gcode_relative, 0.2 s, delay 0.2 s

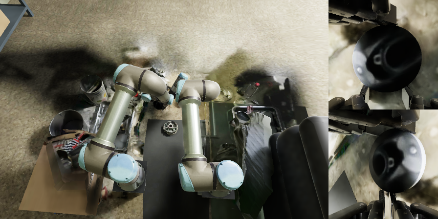R 606 85 22, -50 45 -74, 58 -47 -67, 9. L 674 169 12, 0 0 -100, -75 67 0, 52. Camera -141 38 1413, 46 3 -89, 6 -100 0

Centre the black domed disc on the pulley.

T1 G91 G1 X-0.4 Y-0.6 Z8.0 A0.0 B0.0 C0.0 S9.9
T2 G91 G1 X0.2 Y-0.6 Z8.2 A0.0 B0.0 C0.0 S52.6
